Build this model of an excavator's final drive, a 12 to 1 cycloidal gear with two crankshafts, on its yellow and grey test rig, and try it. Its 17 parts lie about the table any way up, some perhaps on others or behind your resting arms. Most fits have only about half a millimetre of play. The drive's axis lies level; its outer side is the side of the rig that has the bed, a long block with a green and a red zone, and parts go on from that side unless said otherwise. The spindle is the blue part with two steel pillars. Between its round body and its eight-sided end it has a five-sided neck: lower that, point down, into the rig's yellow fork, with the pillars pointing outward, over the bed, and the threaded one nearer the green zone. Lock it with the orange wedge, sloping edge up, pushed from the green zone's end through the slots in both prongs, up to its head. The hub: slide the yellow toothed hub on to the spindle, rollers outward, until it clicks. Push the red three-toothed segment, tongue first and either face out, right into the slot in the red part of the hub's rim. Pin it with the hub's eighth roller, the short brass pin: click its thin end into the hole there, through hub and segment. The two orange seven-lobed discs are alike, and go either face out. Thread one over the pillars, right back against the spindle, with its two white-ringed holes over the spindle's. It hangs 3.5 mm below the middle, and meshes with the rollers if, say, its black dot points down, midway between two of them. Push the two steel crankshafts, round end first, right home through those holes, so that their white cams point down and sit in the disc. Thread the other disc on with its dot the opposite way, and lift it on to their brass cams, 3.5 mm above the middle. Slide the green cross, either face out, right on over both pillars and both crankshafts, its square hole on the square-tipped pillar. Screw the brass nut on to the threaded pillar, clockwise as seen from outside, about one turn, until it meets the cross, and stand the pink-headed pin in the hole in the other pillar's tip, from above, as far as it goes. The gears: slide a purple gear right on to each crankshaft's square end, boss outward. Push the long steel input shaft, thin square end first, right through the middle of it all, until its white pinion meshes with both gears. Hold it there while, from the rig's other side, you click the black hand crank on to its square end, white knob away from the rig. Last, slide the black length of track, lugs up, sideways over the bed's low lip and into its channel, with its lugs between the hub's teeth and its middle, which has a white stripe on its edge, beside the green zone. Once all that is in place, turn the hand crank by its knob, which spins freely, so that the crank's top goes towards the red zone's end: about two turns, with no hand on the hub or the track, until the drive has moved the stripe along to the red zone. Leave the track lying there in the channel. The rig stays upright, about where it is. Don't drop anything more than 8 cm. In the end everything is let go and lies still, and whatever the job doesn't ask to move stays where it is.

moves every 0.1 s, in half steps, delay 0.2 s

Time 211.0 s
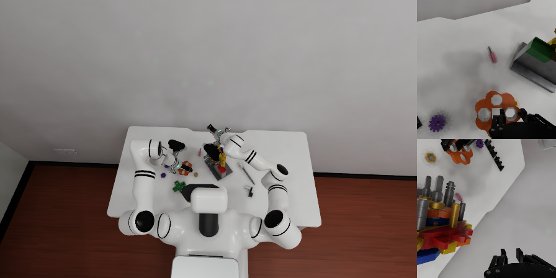C560 R495782425469568566442431544023e562737340 L465826386536591520587475457035e433700352

L505478497502472470490e369532464
L505478497502474470490e381542455
L501480497502476470490
L504480495500478469490
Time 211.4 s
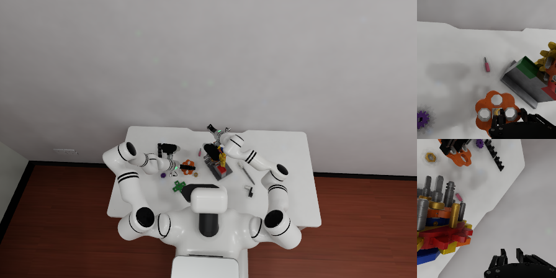C560 R495782425469568566442431544023e562737340 L469821386549582529586459469035e413703348

L512478494499478467490
L515476495502482468490
L513476495501482466490
L515476495499484467490
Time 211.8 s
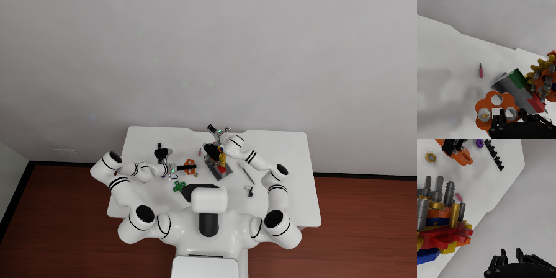C560 R495782425469568566442431544023e562737340 L471815386563567540577438482035e400711341

L517478494498486465490
L517478494498488465490
L516480492498490465490
L518480491498490465490e491552473
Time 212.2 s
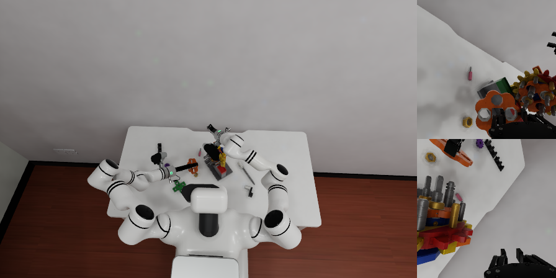C560 R495782425469568566442431544023e562737340 L475809386573550547560421490035e396719336

L520480490498490465490e494556471
L518478491497490463490
L519476493496492462490
L519476493497492463490
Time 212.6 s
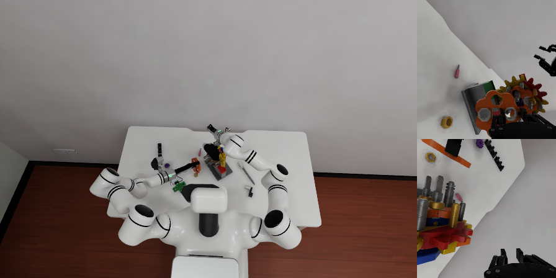C560 R495782425469568566442431544023e562737340 L478804385580530552538408495035e396729331

L521476492497492463490
L521476492497492463490
L521476494497492463490
L519486497497496477490
